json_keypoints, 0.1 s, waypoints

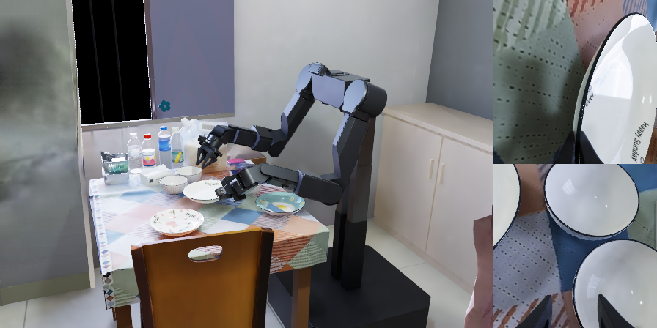R 530 -221 100, 65 23 -73, 50 -85 17, 33. L 518 54 58, 48 -60 -65, 24 -62 75, 3. Camera 974 1634 796, -31 -89 -34, -94 33 0
{"right": {"points": [452.1, -249.1, 187.6, 516.4, -198.6, 95.9, 542.7, -243.6, 104.8]}, "left": {"points": [461.1, 125.7, 135.6, 521.0, 47.1, 66.4, 515.4, 61.2, 49.3]}}

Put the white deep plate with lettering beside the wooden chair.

{"right": {"points": [451.5, -247.9, 187.7, 516.5, -198.0, 96.1, 542.6, -243.3, 105.3]}, "left": {"points": [463.0, 132.4, 145.1, 524.4, 55.1, 76.3, 519.8, 67.4, 61.2]}}
